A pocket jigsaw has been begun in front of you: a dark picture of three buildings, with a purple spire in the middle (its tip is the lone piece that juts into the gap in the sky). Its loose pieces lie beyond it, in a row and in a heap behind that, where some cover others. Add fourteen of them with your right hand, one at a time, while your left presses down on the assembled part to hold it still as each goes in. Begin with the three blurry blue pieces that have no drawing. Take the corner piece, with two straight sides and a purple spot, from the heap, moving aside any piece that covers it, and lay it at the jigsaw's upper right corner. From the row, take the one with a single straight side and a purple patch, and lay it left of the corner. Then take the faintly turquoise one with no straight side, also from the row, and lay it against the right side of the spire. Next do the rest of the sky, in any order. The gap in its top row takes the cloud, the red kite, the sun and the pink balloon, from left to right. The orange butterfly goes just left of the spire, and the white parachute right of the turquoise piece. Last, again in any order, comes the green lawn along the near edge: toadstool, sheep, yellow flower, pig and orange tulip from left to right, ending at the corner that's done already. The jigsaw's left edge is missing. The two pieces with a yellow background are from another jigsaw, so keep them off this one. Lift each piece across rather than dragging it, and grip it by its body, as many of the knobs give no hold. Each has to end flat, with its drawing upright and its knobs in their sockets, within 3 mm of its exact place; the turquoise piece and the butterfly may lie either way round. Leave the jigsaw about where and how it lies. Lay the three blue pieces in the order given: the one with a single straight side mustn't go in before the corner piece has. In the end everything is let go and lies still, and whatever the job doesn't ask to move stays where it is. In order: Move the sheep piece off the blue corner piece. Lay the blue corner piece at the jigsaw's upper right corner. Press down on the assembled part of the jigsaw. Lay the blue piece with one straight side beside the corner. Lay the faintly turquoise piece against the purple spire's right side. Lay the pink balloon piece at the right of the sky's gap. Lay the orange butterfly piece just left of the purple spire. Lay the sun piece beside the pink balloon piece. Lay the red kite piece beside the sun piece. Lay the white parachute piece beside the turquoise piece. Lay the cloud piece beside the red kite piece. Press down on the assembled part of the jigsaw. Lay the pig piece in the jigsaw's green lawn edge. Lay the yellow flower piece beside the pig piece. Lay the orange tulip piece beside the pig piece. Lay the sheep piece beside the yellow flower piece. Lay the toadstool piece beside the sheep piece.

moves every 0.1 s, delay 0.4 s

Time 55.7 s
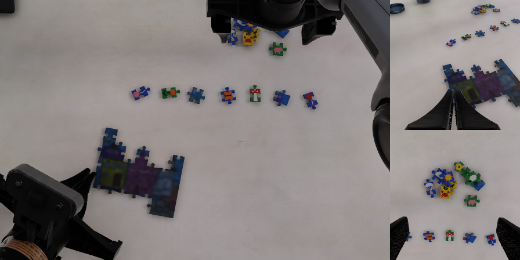C571 R532696347499600500600501501100 L477700299540553575588501452002

R501497502500509500460
R502495503501517500460
R505498506500522500460
R508502508500524500462
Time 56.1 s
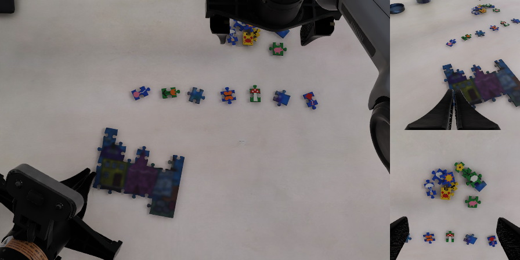C571 R532696347499600500600501501100 L477700299540553575588501452002

R511506510499524500476
R513510511499525499492
R513512512498525499500
R512512511498525500500
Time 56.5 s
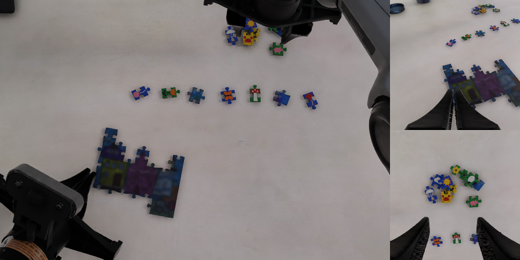C571 R531696348499600501599501484044 L477700299540553575588501452002

R512511510499524500500
R511510509499522500500
R509508508499518500500
R507507506499518500500
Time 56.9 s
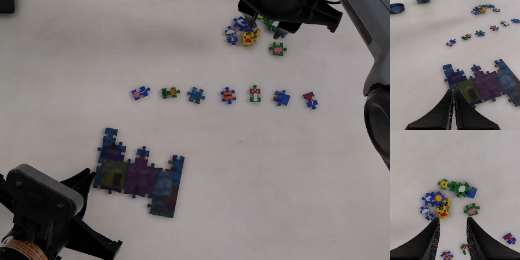C571 R533699352499600501591501458029 L477700299540554575588501452002

R507506504499519500500
R506504502498516499500
R505505501498515499500
R505506500498516499500
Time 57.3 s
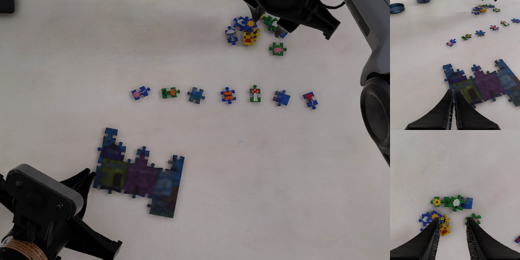C571 R535703355500600500579501438029 L477700299540554575588502452002

R505507499498516499500
R505505499498511499500
R505502500499506500500
R504500500
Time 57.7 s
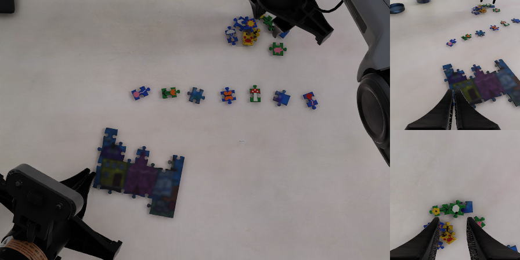C571 R536705356500600499566500425029 L477700299540554575588502452002

R504499500
R504499500
R504500500
R503500500
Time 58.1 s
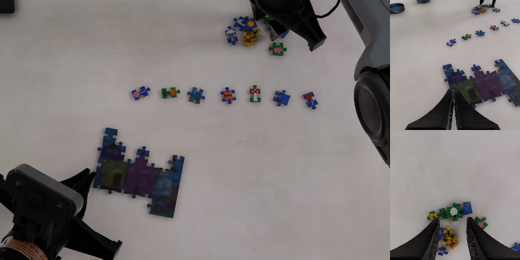C571 R536706356500600498558498418029 L477700299540554575588502452002

R502500499
hold
hold
hold
R501501500
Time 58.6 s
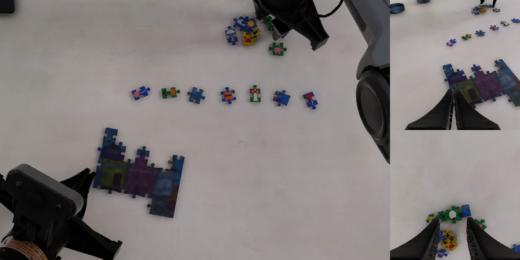C571 R537706356500600498557498418029 L477700299540554575588502452002

R502503501
R502506501
R502509501500499500500
R501508501
R500507501
R500505501
R500504501
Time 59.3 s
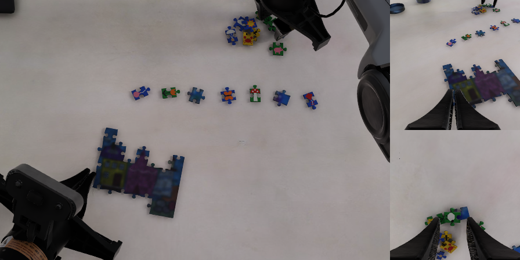C571 R538707356500600498557498418029 L477700299540554575588502452002

R500504501
R500504501
R500503501
R500502500
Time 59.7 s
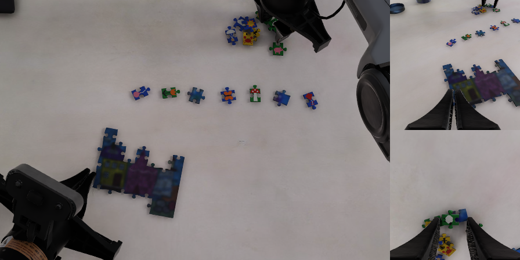C571 R538708356501600497557497418029 L477700299540554575588502452002

hold
hold
R500500500500500500484
R500500500500500500484
R500500500500500499492
